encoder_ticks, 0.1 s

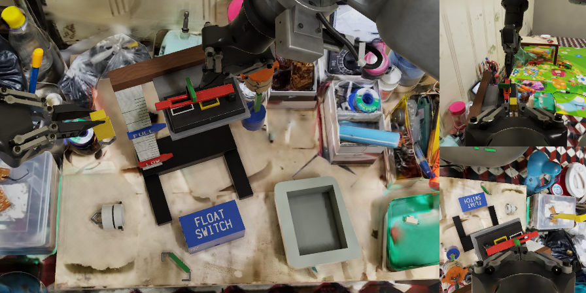R joints 39 50 -55 94 11 36 -75, 472 -23 458, -1 44 -90, -1 90 44, 0. L joints -7 -7 41 -115 -68 15 44, 423 111 476, 26 -87 -42, -96 -28 0, 12. Camera 121 -30 1148, 36 -2 -93, -4 -100 0
2486,2613,1422,3115,2169,2455,1197,0,1970,1973,2518,745,1276,2223,2549,12

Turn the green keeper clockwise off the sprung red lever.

2499,2612,1390,3117,2159,2458,1220,1,1970,1973,2518,745,1277,2223,2549,0
